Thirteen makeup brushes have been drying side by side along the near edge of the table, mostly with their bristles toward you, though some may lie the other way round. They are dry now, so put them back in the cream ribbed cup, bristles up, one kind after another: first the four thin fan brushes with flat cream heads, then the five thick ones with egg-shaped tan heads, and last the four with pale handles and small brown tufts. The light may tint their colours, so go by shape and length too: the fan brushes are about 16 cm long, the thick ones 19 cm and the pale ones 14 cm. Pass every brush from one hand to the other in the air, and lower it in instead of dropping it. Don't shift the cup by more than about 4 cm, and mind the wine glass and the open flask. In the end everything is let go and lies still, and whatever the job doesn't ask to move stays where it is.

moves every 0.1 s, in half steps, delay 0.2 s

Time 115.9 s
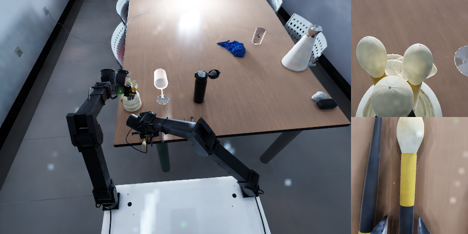C555 R465714376495591542599498516027 L435683428525571566594498466013

hold
R499504498497502499473 L500500500500500500516
R499502498497502499473 L500500500500500500516
R506504499499502498486 L500500500500500500513
R506504499499500498488
R506502499499500498488
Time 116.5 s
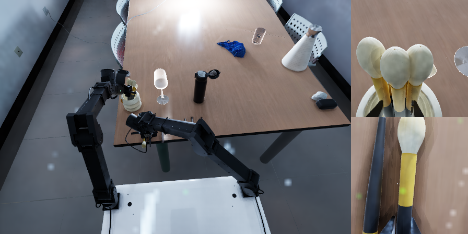C555 R464714376494591541599499516013 L435683428525571566594498465027

R506502499498500497488
R506502499
R503484501501496502490 L497490488499500494500
R500466500504492507490 L494480475498502489500
R500440504509482515490 L494466455495504480500
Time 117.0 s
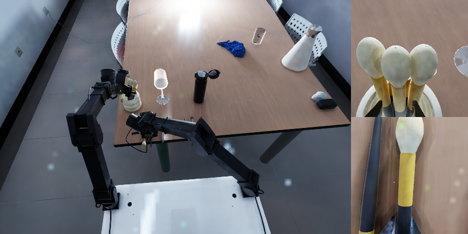C555 R465714376495591541599499516012 L435682427526571566594498465027

R496414512515472528490 L499462440493504474500
R486402523521466539490 L507466428491506466500
R483410527522466540490 L518472426490506464500
R481440519517476527490 L515486451492506475500
R483446515517476527490 L522494451492506475500
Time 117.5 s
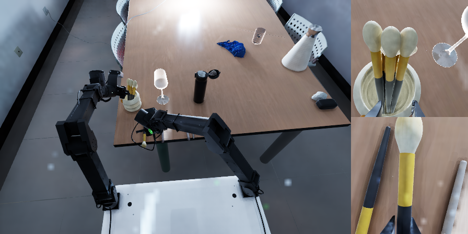C555 R469703377474587543593511534012 L435673414542565563590478463027

R491444515519472531490 L529498440490506469500
R485446514517478527490 L524496455494504475500
R482440520519478531490 L528496457496504474506
R491444520520474532490 L535502446494506471506
R488448514517478527490 L528502457494504475500
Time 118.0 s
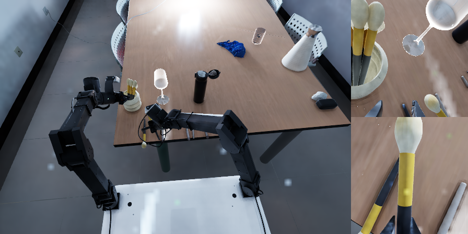C555 R470698378457580542585520548012 L439671404555560559584461461029

R488442519519476528490 L532500460496504474500
R493444519521472531490 L541506452493506469500
R488450512517478527490 L532504464494506475500
R489446516520478530490 L536502471494506475500
R493446516520474530490 L541504471495506473500
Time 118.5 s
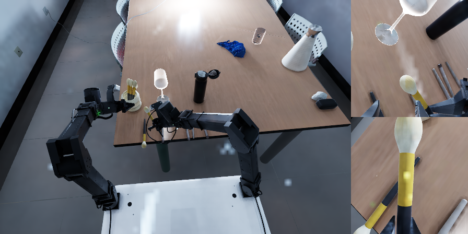C555 R473694381436567537570530565012 L447673392569549554572442461033

R490448511519476528490 L535504474494504475500
R489448513518480526490 L533502485495504477505
R491450512518480526490 L531504490495504477505
R492452510517480525490 L533506492494504478500
R491454508516482523490 L527504495496504482500
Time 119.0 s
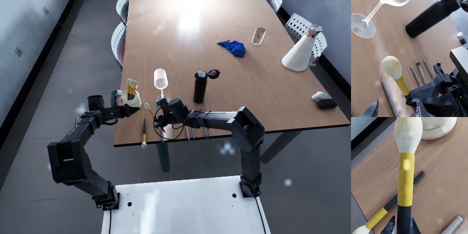C555 R474691383424556532557534575012 L453673387577539552561431461036

R490456506515488517490 L517502497497504488500
R491460508514490515490 L514504501497502490500
R493464507514490515490 L515508502494502490500
R491464505512490516490 L516510504494502490500
R493466507512490516490 L518508503495504489500
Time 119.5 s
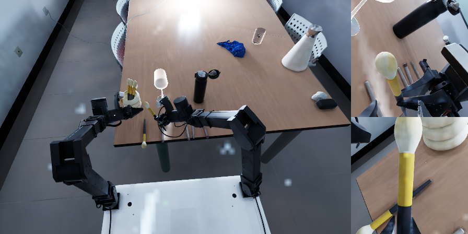C555 R474689383416547526545536582012 L458674386581531550552424462037

R494468509514490515490 L516508504495504489500
R491470505512492512490 L511506503496502493500
R490472503510496508490 L505506501
R490474503510498508490 L503506501
R491474505510498508490 L503506501
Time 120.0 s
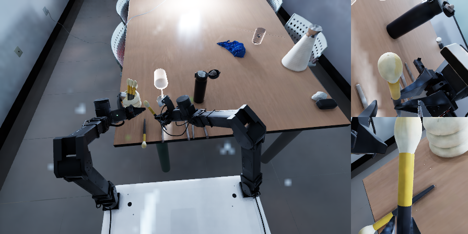C555 R475687384413543523540536584012 L461674387583527548548421462037

R491472505510498508490 L503506501
R492478502506498506490 L503506501
R495484503 L502506499
R497488502
R498492501
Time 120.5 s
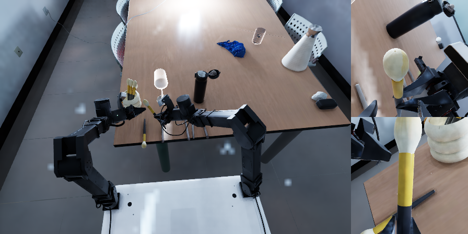C555 R474685385411540524539535585012 L461675387583527548547420463037

R500496500
R500496500
hold
hold
hold
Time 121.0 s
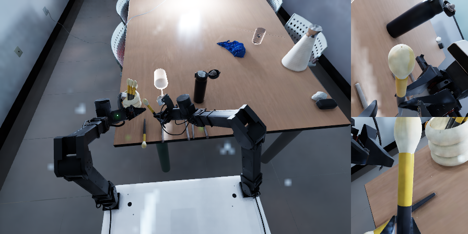C555 R474684385411539524538534586012 L461675387584527548547420463037

hold
L507500507
L514500512
L520498518
L520498521
L517498520
L513498518
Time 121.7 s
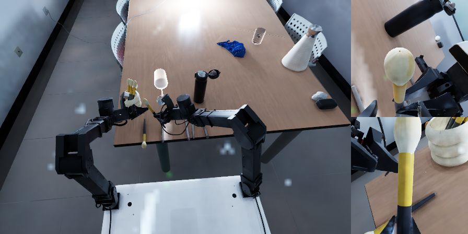C555 R474684385411539524538534586012 L464676388584527547546419463037

L508498514
L507500512
L508500514
L510500513
L510498513
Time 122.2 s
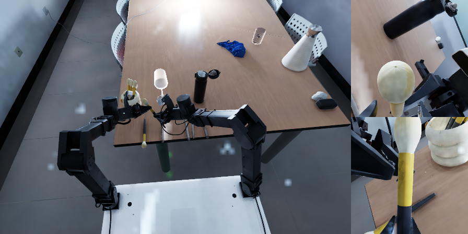C555 R474684385411539524538534586012 L468677391584527547546419463037

L505496511
L498496508
L497496507
L499498505
L499498505
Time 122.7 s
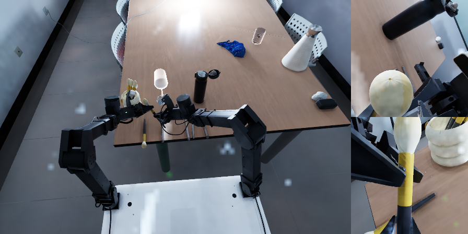C555 R474684385411539524538534586012 L470677391584527547546419463037

L497498507
L498498504
hold
hold
hold
L500498500500500500462
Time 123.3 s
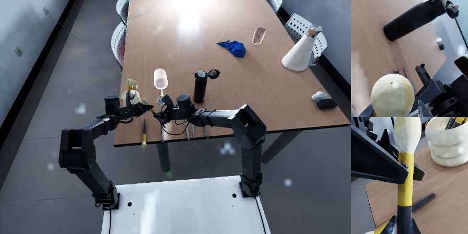C555 R474684385411539524538534586012 L469677392584527547547420463037

L500498500500500500462
L500498500500500500477
L500500500500500500487
L500500500500500500487
L500498500500500500487
